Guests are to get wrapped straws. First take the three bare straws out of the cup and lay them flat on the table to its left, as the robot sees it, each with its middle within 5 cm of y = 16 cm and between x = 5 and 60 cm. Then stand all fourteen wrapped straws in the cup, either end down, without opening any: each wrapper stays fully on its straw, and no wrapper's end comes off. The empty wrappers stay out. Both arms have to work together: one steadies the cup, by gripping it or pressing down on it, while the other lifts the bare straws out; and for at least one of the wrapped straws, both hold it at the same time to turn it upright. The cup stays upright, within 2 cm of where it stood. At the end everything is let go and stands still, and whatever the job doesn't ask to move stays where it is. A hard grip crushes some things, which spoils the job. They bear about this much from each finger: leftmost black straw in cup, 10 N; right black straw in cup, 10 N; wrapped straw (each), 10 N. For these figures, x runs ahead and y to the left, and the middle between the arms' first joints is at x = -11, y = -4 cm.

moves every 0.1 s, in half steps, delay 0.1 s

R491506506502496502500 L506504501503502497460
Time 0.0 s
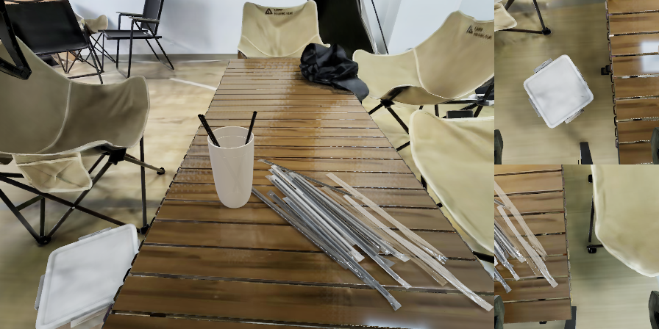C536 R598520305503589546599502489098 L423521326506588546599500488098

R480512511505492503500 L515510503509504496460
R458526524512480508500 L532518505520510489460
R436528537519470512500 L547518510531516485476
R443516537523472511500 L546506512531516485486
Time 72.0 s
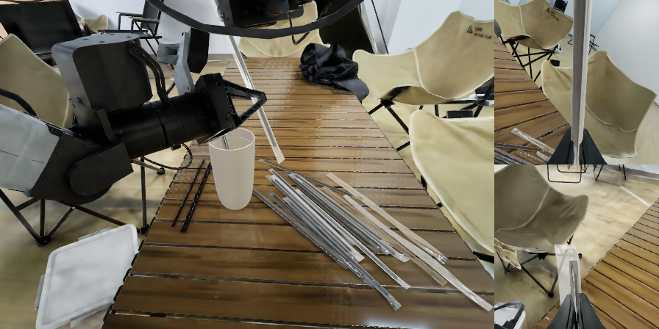C536 R491508353442528577580499560005 L503535342583501556546442433005

R478452511533494528500 L454442553542498521500
R480458511530494524500 L457444548539498520500
R484474510523496520500 L466454540532496515500
R482482512522496518500 L464458543530496516500
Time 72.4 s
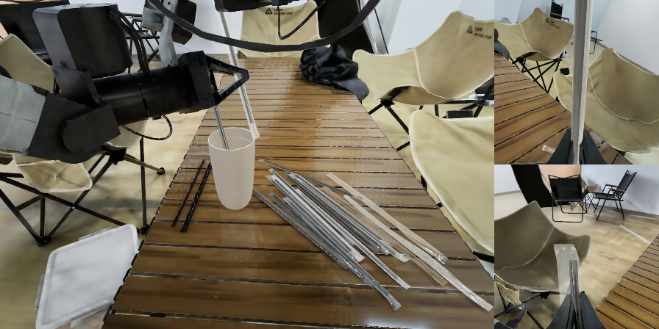C536 R488499355439505579579499561005 L497529349584500554550461423005

R481486516523496520500 L461462548531496520500
R479494517520496516500 L462466543526494517500
R481504516515496513500 L469474536521494514500
R486518511508496507500 L479484523512494508500
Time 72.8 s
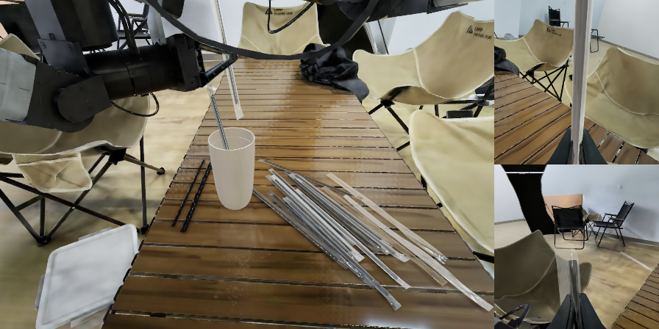C536 R487492357439489579579499561005 L493523354585500553551476418005

R488524509 L485488516507494505500
R490528508 L490492512504494501500
R490530508 L490492510
R490530508 L492494510
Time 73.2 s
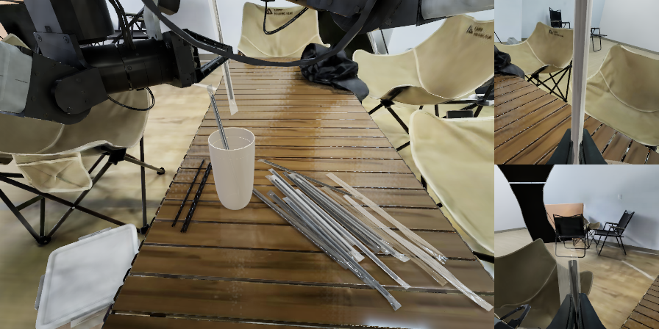C536 R487491357439485578579499561005 L492523356585500553552481417005

R490530508 L492494510
R490530508 L492494510
R490530508 L492494510
R490530508 L492492510
R492528508495498497500 L493492508
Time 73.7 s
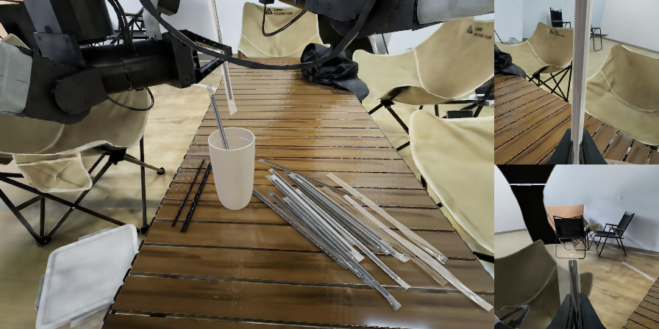C536 R486492357439483578579499561005 L491523356584500554553481417005

R493526506493498495500 L495490505
R495524503493498495500 L497490505
R495526503493498495500 L497488505
R495526503493498495500 L497488505
R495524503493498495500 L497488505
R495524503493498495500 L497490505
R495524503493498495500 L497490505
R495526503493498495500 L497490505
R495524503493498495500 L497488505
R495524503493498495500 L497488505
R495526503493498495500 L497490505502498500540
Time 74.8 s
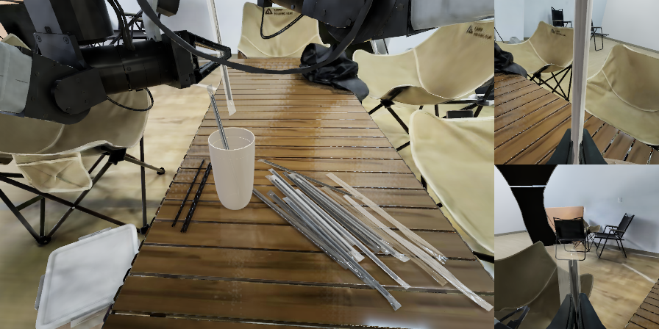C536 R486492358439483578579499561005 L491523356584501554553481417005

R495524503493498495500 L497490505502498498540
R497520505495500497500 L498494500502500500521
R500504502 L505506493
R502494500 L506508490
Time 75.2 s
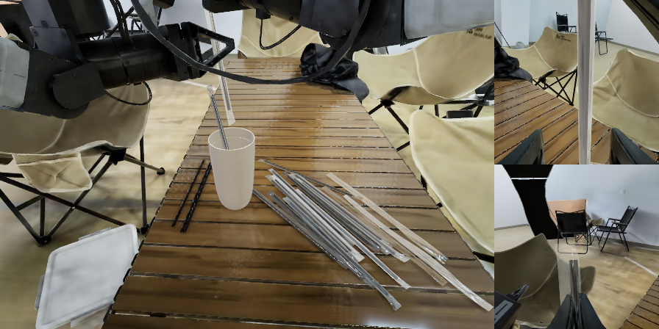C536 R485496358438487577578500563005 L490521358583499556555482419045

R504490499 L506510490
R504490499 L497510484
R504488499 L487510478
R504488499 L463510461
R504488499 L444512441498506500500
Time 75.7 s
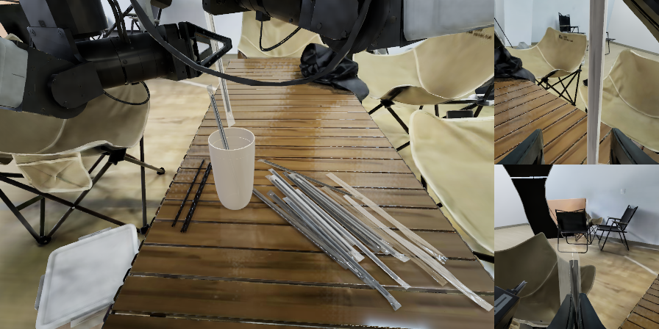C536 R485497358438487577578500563005 L488521359581499558557482420045

R504488499 L456510440498508500500
R504500499 L466530440501514504540
R505512497 L473556444499518506540
R505514497 L477572450495518507534
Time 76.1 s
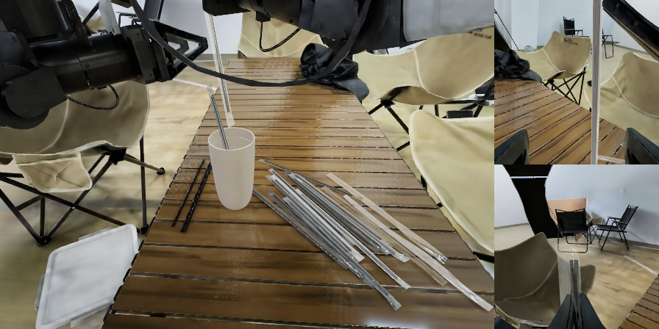C536 R485498358438488577578500563005 L478521354580498560558482421074

R507526494 L488580456500518508514
R510530492507500505500 L501578459508522510507
R512540489508500507500 L506588464511522512500
R511544487508502507500 L505602468509522512500
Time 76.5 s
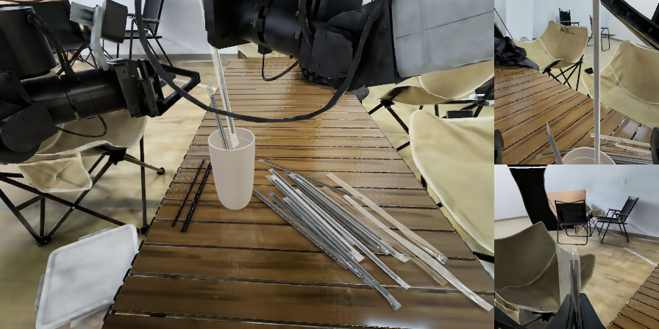C536 R485508357438492578578500563005 L474531351582501557556483419097

R511536487512502510500 L505604468511522512500
R512534489512502510500 L505596466513522511500
R510538492512502510500 L504592464515522511500
R508540492512500510500 L506590462517522513500
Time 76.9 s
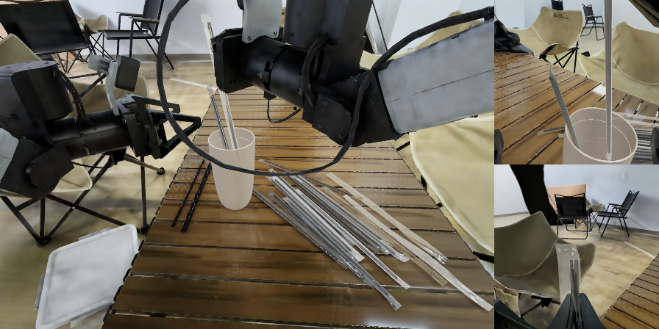C536 R487521356438493578578500563005 L473547350585504552552486416097

R507536494512500510500 L505588460519522512500
R505530495512502510500 L505590460519522512500
R505526497512502510500 L505592458521522512500
R505516497512502510500 L505580460519520510500
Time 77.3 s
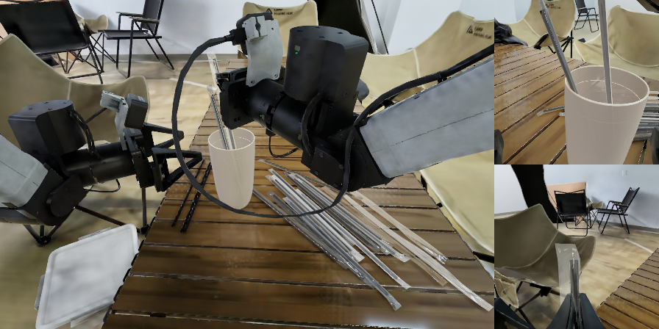C536 R488533355438493578578500563005 L472561349588506548548493413097

R504518499510500508500 L507564459516520509500
R502522500510500508500 L507548459516518507500
R502526502510502508500 L508538461505516505500
R502532502510502506500 L508540463493514506500
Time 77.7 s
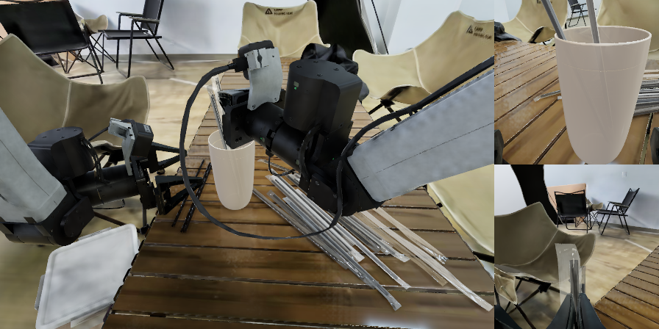C536 R488540355438491578578500563005 L472571348589506545545500411097

R502520502508502507500 L508530463491512504500
R502504500510502506500 L507528466490512502500
R504486499510502508500 L507524466490510502500
R504488499507502505500 L507524468490510502500
